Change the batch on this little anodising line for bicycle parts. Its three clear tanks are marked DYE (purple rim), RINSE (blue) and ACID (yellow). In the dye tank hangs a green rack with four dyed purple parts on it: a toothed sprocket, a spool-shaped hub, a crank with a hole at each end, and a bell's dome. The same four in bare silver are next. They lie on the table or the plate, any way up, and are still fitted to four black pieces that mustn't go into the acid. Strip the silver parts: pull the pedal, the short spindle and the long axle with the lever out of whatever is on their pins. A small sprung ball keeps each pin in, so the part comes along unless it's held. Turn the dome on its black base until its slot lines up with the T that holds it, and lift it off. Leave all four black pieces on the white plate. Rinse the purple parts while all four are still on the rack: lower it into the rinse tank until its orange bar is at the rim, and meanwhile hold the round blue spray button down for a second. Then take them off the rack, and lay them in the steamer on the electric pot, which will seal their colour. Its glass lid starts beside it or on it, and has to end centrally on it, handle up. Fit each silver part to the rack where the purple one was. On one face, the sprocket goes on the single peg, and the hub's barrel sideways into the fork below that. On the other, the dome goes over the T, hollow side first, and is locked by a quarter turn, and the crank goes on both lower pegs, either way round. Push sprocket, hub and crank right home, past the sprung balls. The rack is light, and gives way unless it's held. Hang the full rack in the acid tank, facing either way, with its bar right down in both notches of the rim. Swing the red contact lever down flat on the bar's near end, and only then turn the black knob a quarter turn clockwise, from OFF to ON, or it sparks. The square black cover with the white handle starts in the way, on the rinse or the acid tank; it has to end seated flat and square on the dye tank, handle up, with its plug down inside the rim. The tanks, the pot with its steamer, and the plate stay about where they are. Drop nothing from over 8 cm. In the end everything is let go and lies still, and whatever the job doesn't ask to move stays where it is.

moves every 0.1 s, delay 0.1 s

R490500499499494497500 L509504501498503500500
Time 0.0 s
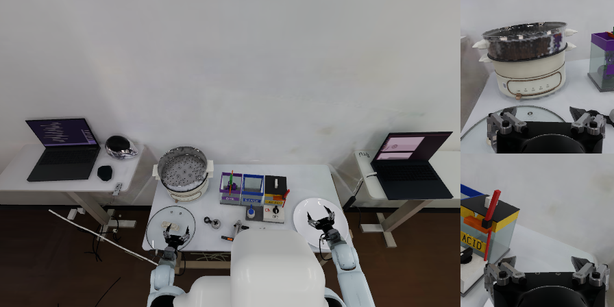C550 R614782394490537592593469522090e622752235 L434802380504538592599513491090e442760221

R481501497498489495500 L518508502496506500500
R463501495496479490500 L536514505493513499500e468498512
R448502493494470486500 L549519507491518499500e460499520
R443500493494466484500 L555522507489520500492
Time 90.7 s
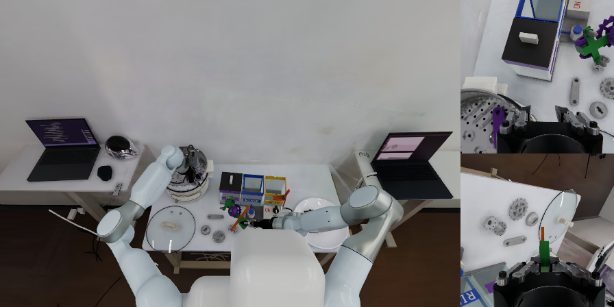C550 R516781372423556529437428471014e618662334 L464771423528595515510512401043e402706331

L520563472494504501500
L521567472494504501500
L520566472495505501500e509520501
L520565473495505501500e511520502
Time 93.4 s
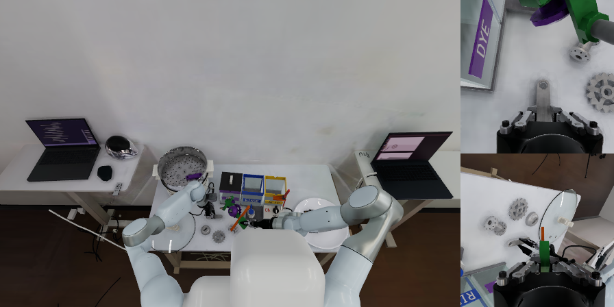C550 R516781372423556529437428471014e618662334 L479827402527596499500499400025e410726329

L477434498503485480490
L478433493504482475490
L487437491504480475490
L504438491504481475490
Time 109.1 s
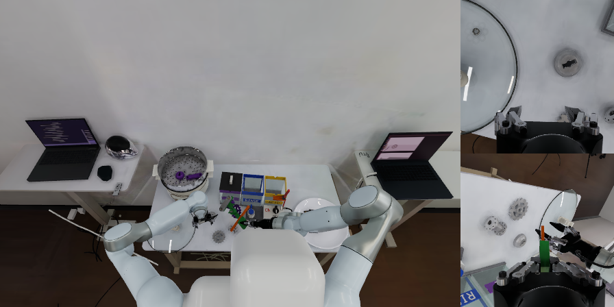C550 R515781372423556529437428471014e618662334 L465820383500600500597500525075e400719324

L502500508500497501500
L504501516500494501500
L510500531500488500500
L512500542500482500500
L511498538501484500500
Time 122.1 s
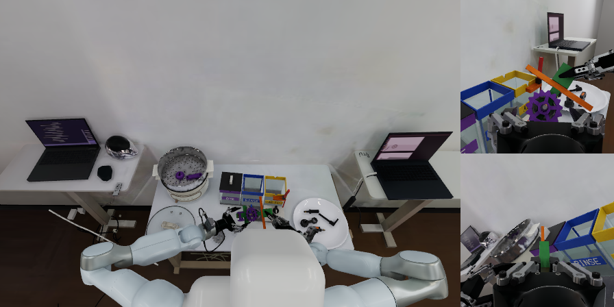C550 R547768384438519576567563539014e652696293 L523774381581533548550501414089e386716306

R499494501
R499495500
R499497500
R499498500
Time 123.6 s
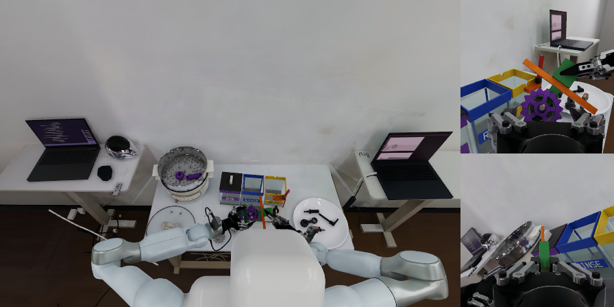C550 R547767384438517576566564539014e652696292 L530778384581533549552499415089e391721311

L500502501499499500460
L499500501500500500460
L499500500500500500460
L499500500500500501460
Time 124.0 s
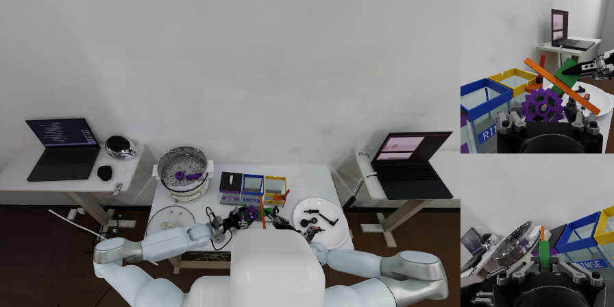C550 R547767384438517576566564539014e652696292 L531778385581533549553498415072e392722312

L499500500500500501460
L497498498
L495496497
L491491494
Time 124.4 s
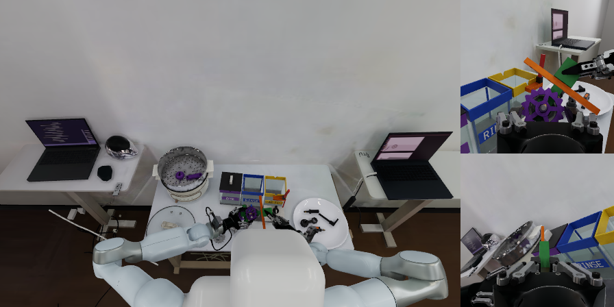C550 R546767384437517576566564540014e652696293 L530778384580534549553498415072e391721311

R502502501 L487487493
R503502501 L478481495500499500490
R502501501 L470477499500498501490
L464480523499495502490
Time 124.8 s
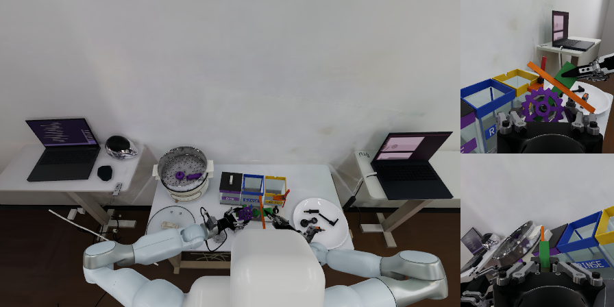C550 R546767384438517576566564540014e652696293 L523773382580534550553498416072e387717307

L462485544498493503490
L458488558499491504490
L456489560499490504490e500499500
L457490559498491504490e502503502
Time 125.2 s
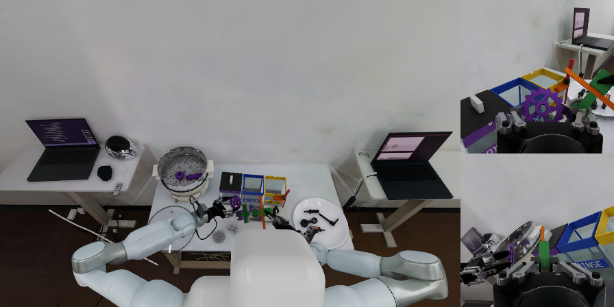C550 R546767384438517576566564540014e652696293 L508768398573540556561498421072e384711304

L457491559498490503490
L457491559498490503490
L457490558498491504490
L457489559498491504490
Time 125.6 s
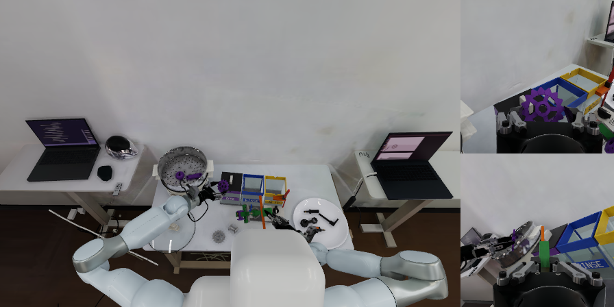C550 R546767384438517576566564540014e652696293 L494767418565545562570498428072e385712306

L457489560498490504490
L457490559498490504490e513504520
L456491557498490504490e515505522
L454498552497487504490
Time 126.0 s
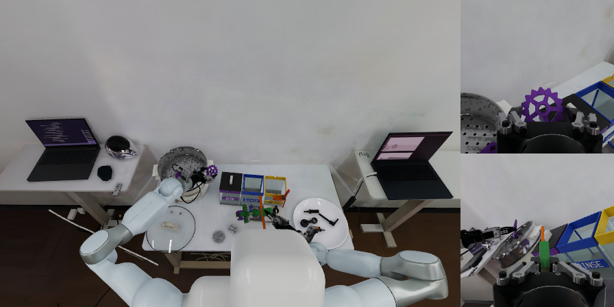C550 R547767384438517576566564540014e652696293 L476764443552552568579500439072e390712314

L453507547496485505490
L454517538495483507490
L452526532494481508490
L453536523493479508490
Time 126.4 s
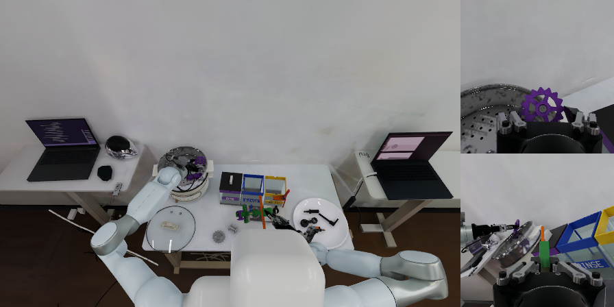C550 R547767384438517576566564540014e652696293 L457769461531560574591505458072e396713322

L452542519493477509490
L464545512494482507490
L476543508495488505490e519506516
L486531504497493503490e511500511
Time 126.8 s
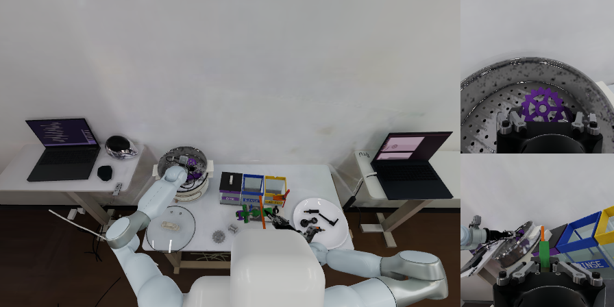C550 R547767384438517576566564540014e652696293 L441785468504568573598513483072e404718328

L493520502499498502490
L498507502501500500514
L499502500500500500514
L501501499500500500513
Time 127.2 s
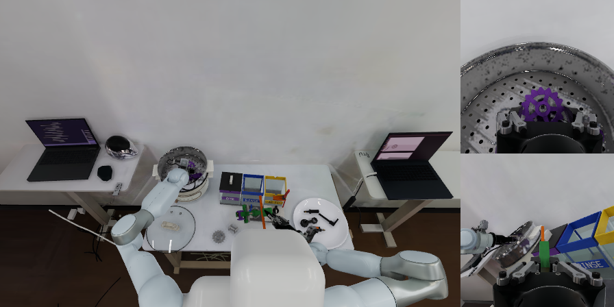C550 R547767384438517576566564540014e652696293 L438792469500569572598514487072e406718331

Le499494502
Le499494502
hold
hold
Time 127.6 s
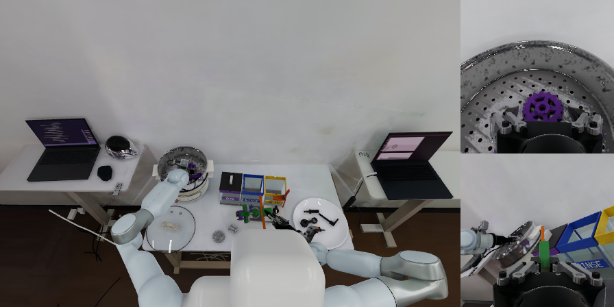C550 R547767384438517576566564540014e652696293 L438792468500569572598514487085e406717331

hold
hold
hold
hold
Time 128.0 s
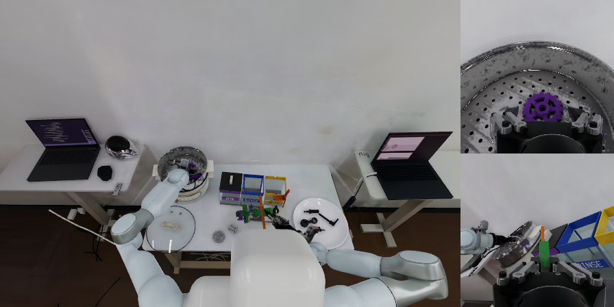C550 R547767384438517576566564540014e652696293 L438792468500569572598514487085e406717331

hold
hold
L500492495
L500485490
L501469480
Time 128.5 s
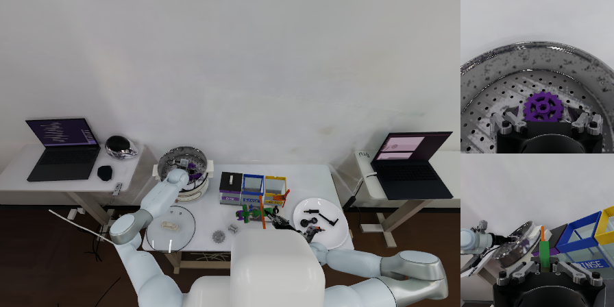C550 R547767384438517576566564540014e652696293 L438791467499569572598514487085e404716330

L504457473
L513454468498501499500e476475483
L523458464496501499500e482474488
L537466459491501499500
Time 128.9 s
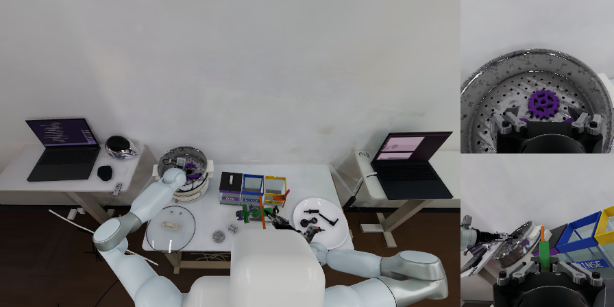C550 R547767384438517576566564540014e652696293 L439776456499571570598513488085e396709324

L546473455487501498500
L550479455488501498505
L542485456489501500505
L538504453490501499500
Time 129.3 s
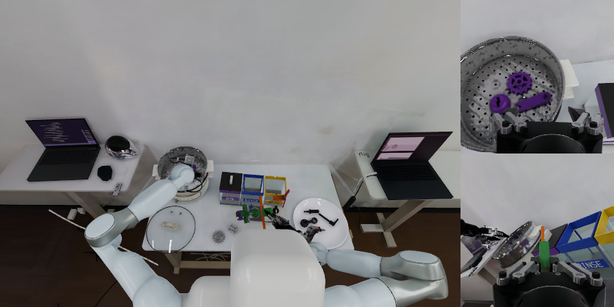C550 R547767384438517576566564540014e652696293 L454768437500583556599508488087e394699325

L533513454491501499500
L528530451492501499500e501496501
L525540452493500499500e500500501
L521547449493500500500
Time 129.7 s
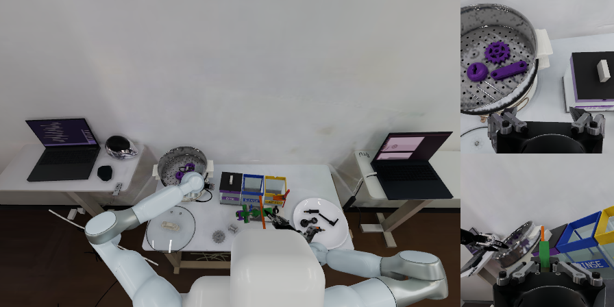C550 R547767384438517576566564540014e652696293 L466775418501589546599505488089e395696326

L521548450493501500500
L522550447492501499500
L522549449493500499500
L521550449493501499500
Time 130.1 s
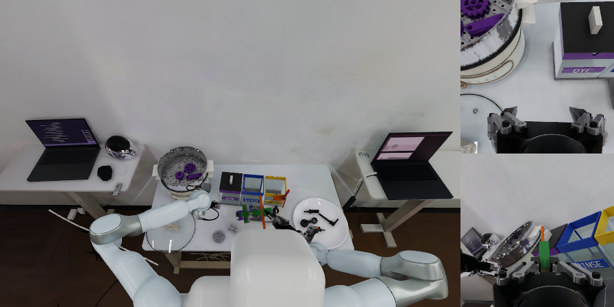C550 R547767384438517576566564540014e652696293 L473793399502592538599503488089e396701326

L522550448493501499500
L521549448493500499500
L521548448493501499500
L515538460494501500500
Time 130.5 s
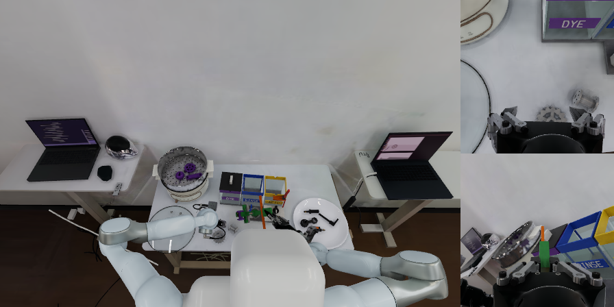C550 R547767384438517576566564540014e652696293 L481811380503595530599501488089e398710326

L511527471496500500500e506520498
L506512488e503513497
L504505494
L503500501
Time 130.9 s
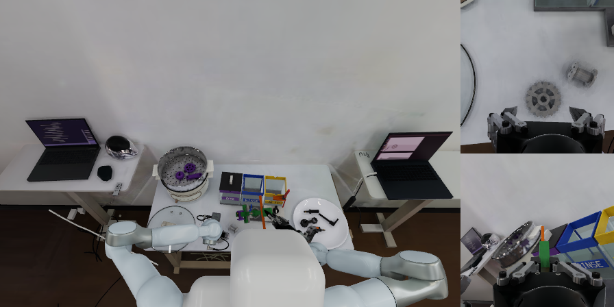C550 R547767384438517576566564540014e652696293 L484821370503597526599500489089e400716326

L502500500
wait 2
L501506503500501500500
L502512505500502500500
L500523508
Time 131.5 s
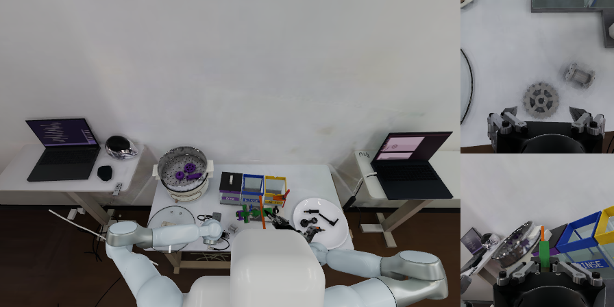C550 R547767384438517576566564540014e652696293 L485821371503596526599500487089e401717326

L499531508
L497527506
L497520503
L498510502499501500460
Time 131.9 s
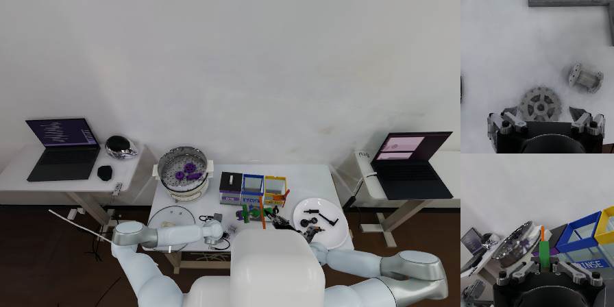C550 R547767384438517576566564540014e652696293 L486830374504596526599500487089e404720327

L498504500499501500460e499504496
L497501500500500500460e498504496
L497502500500499500460
L498501500500499500460
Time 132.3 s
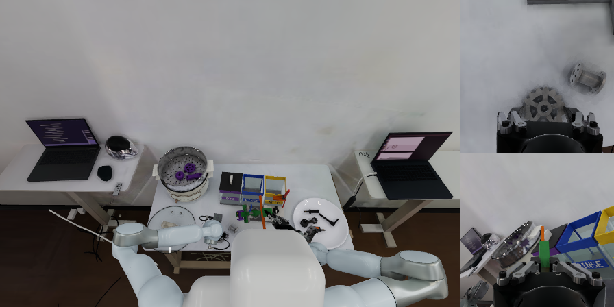C550 R547767384438517576566564540014e652696293 L486832374504597525599499486070e404722327

L498501500500500500460
hold
hold
hold
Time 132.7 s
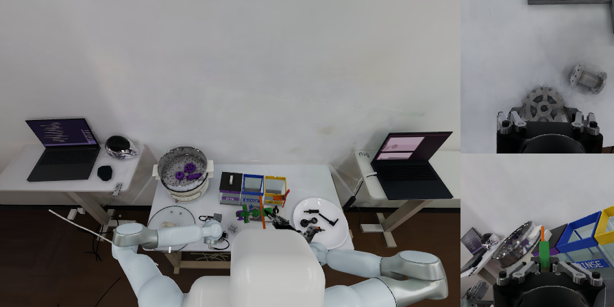C550 R547767384438517576566564540014e652696293 L486832374505597526599499486070e404721327

hold
L499492499
L499483499
L508464497504503497490
L516449494508506493490
L527443485513511488490
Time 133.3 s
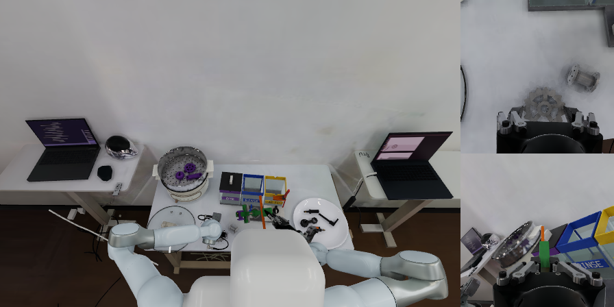C550 R547767384438517576566564540014e652696293 L486824373507596528599498484070e400718324

L535442479517514484490e468492462
L538445477518515483490e470495459
L538447481517515482490
L536447496517515483490
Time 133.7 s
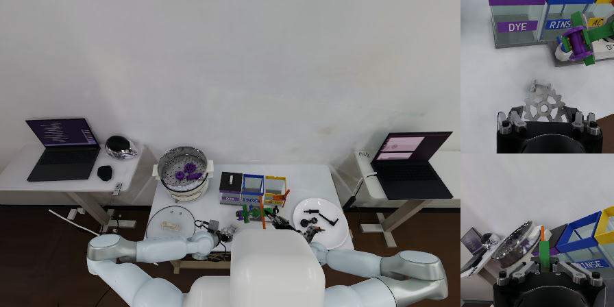C550 R547767384438517576566564540014e652696293 L499801368533582546591484463070e389714312

L532448506517514484490
L531449519517513484490
L530448528517513485490
L527460534515510488490e503508502
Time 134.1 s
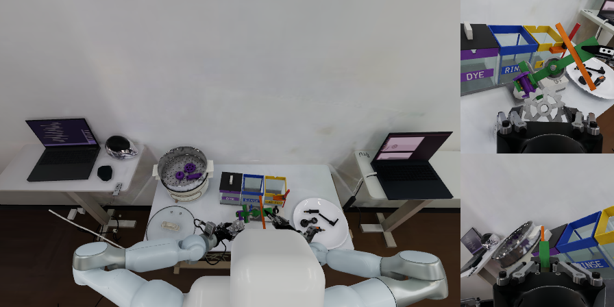C550 R547767384438517576566564540014e652696293 L514780370562559553576474440071e384710305

L526473533513508490490e508515509
L521493522507504494490
L514505515502501498490
L508505507
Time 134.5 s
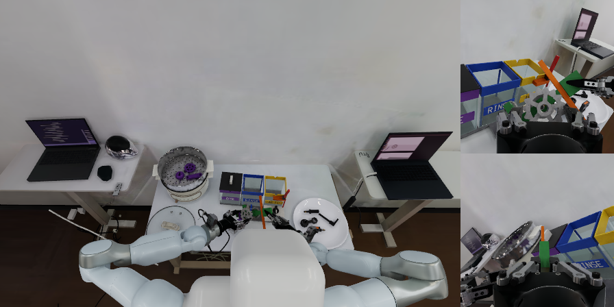C550 R547767384438517576566564540014e652696293 L523772380573543553566475429070e386714307

L503501503
hold
hold
L501498501
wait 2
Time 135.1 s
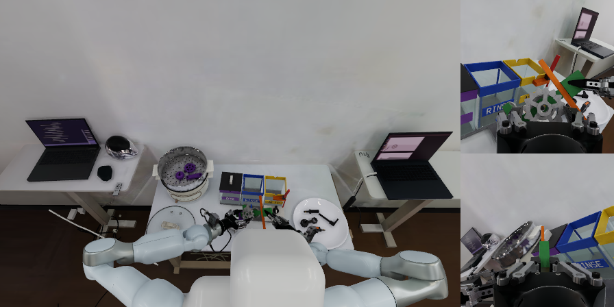C550 R547767384438517576566564540014e652696293 L525773381573543553566475429070e388715309

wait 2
L500501501503503503490
L501503501506507506490
L503506504507508507490
L504509506507507507490
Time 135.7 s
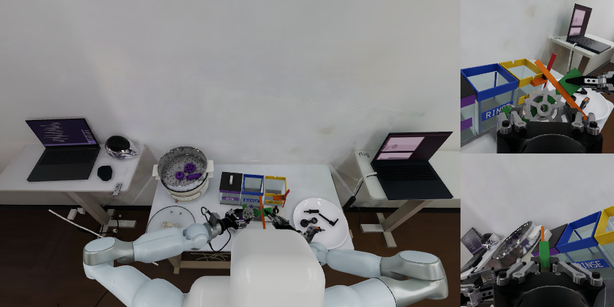C550 R547767384438517576566564540014e652696293 L526773381574543551563482424070e388715310

L506510506504504505490
L507510506
L508509506
L508510505
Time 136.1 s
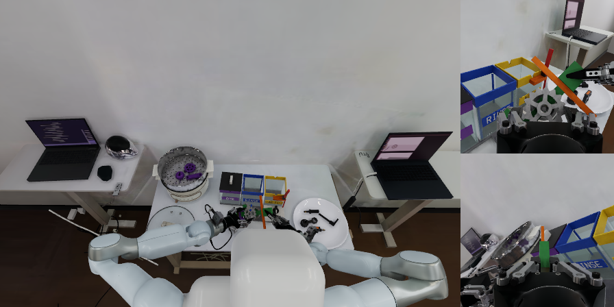C550 R547767384438518577567563539014e652696292 L528776384575545549559489420070e391716314

R498499499 L506508504
R498499499 L504506502
R499499499 L502503501
R498499499 L501502500
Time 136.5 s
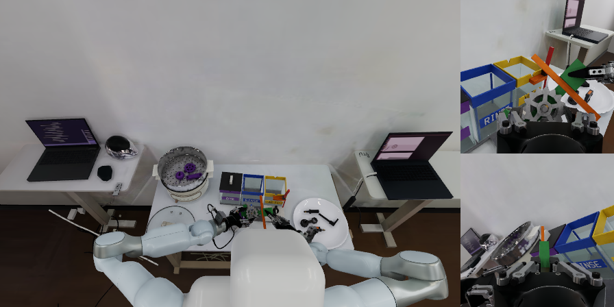C550 R547767384438518577567563539014e652696292 L531778385575545549559489420070e393717316

R497499498
R497499498
R497499498
R497498499
R497498499
R497499499
R497499499 L499501500500500500518
R497498499 L499501500500500500518
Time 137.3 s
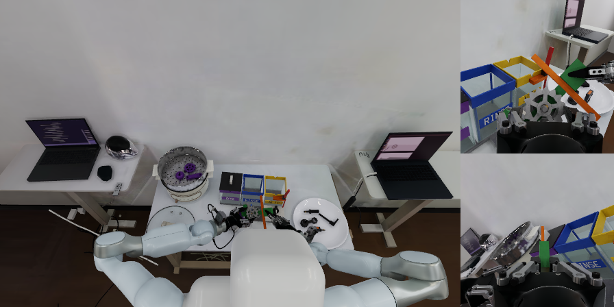C550 R547767384439518577567563539014e652696292 L531778385575545549559489420071e393718316

R498498498 L500501500500500500516
R503501502 L500501499500500500505
R504501502
R503501502
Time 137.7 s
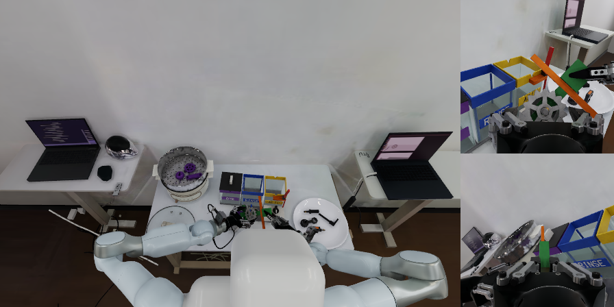C550 R546767383437517576566564540014e652696293 L531779385575545549559489420087e393718316

R503501502
R502500501
hold
hold
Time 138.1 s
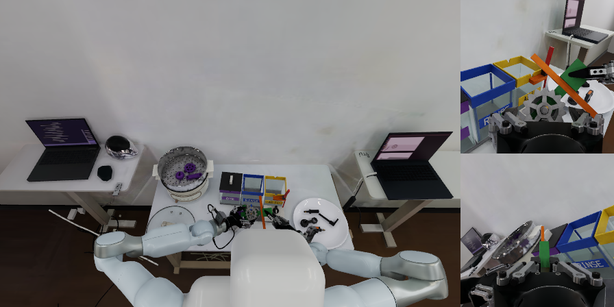C550 R547767384438517576566564540014e652696292 L531779385575544549559489420087e393717316

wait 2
L493496495
L486492491
L478492488506505502500
L472492489511511504500
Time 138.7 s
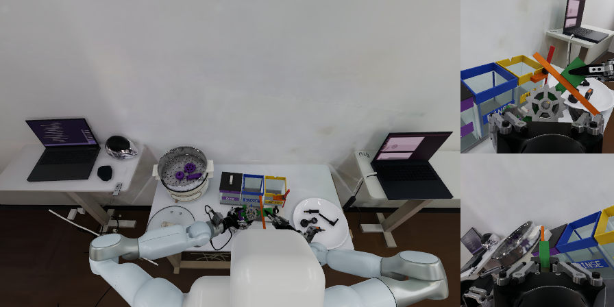C550 R547767384438517576566564540014e652696292 L527777383575544549559491419087e390715313

L469503497517517507492
L470509506523521509492
L468517512525522511487
L468518514525522511492
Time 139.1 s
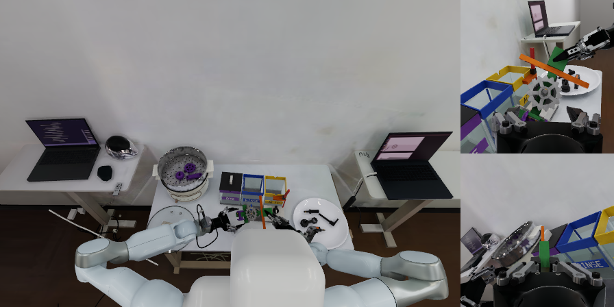C550 R547767384438517576566564540014e652696292 L517778380584539539534519408080e385710306

L475514513518516509493e501503500
L482510511512510506500e501505500
L493502507506505502500
L496501505
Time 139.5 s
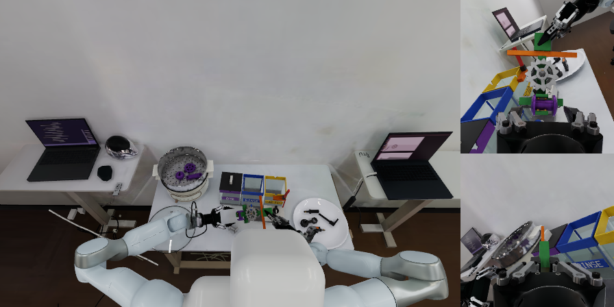C550 R547767384438517576566564540014e652696292 L509782383587539530511543410072e384710306

L500499502
L501498502
L501498502
L501498502
L500499502
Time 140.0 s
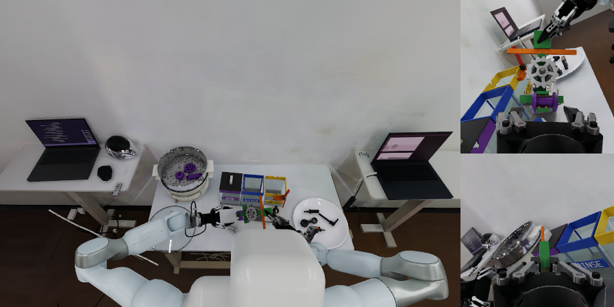C550 R547767384438517576566564540014e652696292 L508783383587539529510544411072e385710307

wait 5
L505503500
L510506501501499499500
L519511503
L525516503
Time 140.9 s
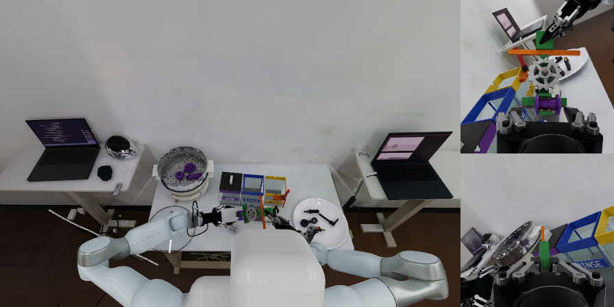C550 R547767384438517576566564540014e652696292 L511783385587538531511545412072e386711308

L521514503
L513511502
L504507501500500500460
L501504498500500500460
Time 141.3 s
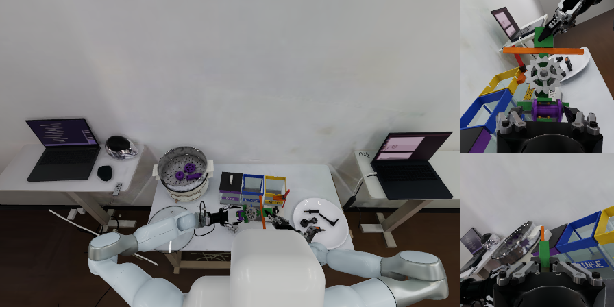C550 R547767384438517576566564540014e652696292 L518787387587538530511545412066e390715313

L499503498500500500460
L499503498500500501460
L499503498500500501460
L499503498499500500460
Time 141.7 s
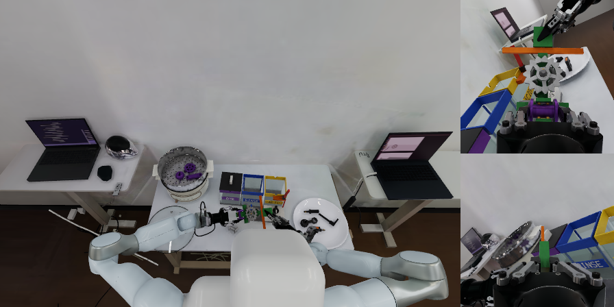C550 R547767384438517576566564539014e652696292 L519787387587538531511545412050e390716314

L499502499
L499502499
L499502499
hold
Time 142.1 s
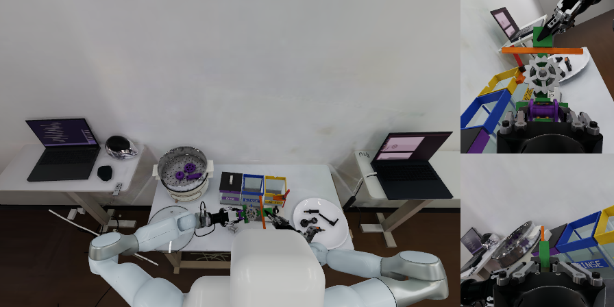C550 R547767384438518576566564539014e652696292 L519787386588538530511545411050e390715313

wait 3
L497499499
L495496497
L490491494
R502501502 L486487493
R503502502 L479479493501498500490
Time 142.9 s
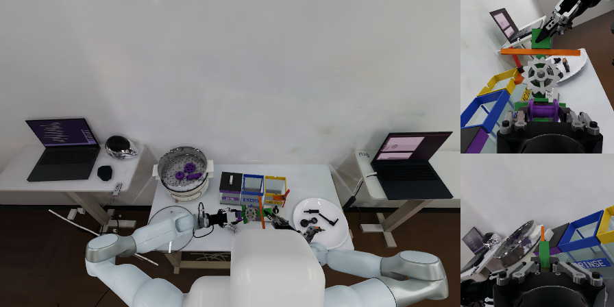C550 R546767383437517576566564540014e652696292 L517786384588538530511544411050e389714312

R504502503 L473473493500497500490
R502502501 L467464511498490498490
L465457531496483496490
L461455542496480496490
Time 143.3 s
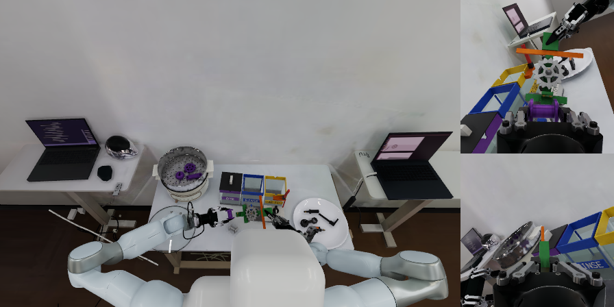C550 R547767384438517576566564540014e652696292 L502778386584539538521540411050e382707301

L462455542496480496490
L460459544496479496490e493493482
L460462545496479496490e496497486
L458470545496478495490
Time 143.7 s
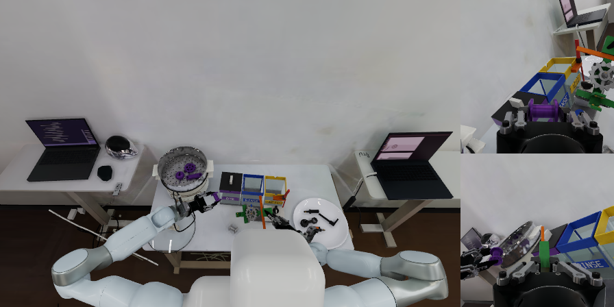C550 R547767384438517576566564540014e652696292 L485764404570541558550531419050e378702294

L457475546495477495490
L454484547494477496490
L453485551495476496490
L453490551495476496490
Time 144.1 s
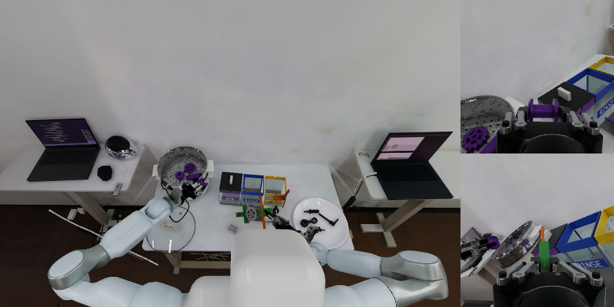C550 R547767384438517576566564540014e652696292 L465759422550544575576519438050e378702293

L454491551495476496490
L454496550495476496490e511516523
L455500549495477496490e514519526
L456512546495478495490
